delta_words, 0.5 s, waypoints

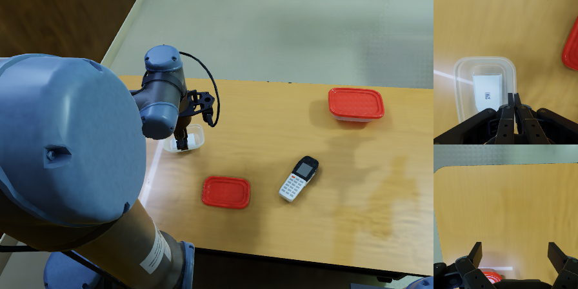R 591 601 551, 0 100 -1, -15 -1 -99, 88. L -140 704 515, 0 100 0, 18 0 -98, 3. Camera 760, -5 81 59, 100 7 0

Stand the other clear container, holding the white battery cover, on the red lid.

R right 11 up 6 near 5 tipaway 0 L right 100 up 51 away 24 cw 4 close 3
